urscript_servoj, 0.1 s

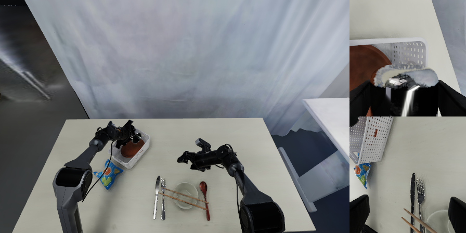R joints 7 91 -58 49 55 -12, 315 -125 178, 22 64 -74, -7 -74 -66, 83. L joints -6 120 -88 -30 31 -42, 527 178 120, 55 -27 -79, 65 -45 61, 66. Camera -68 -34 955, 66 -4 -75, -3 -100 3
servoj([0.1218, 1.5824, -1.0136, 0.8548, 0.9618, -0.2092]) # right
rq_move(42) # right
servoj([-0.0988, 2.0889, -1.5349, -0.5264, 0.5433, -0.7353]) # left
rq_move(86) # left

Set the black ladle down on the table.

servoj([0.1050, 1.6232, -1.0318, 0.9244, 0.9770, -0.1167]) # right
rq_move(41) # right
servoj([-0.1283, 2.0094, -1.5487, -0.4516, 0.6207, -0.8444]) # left
rq_move(103) # left
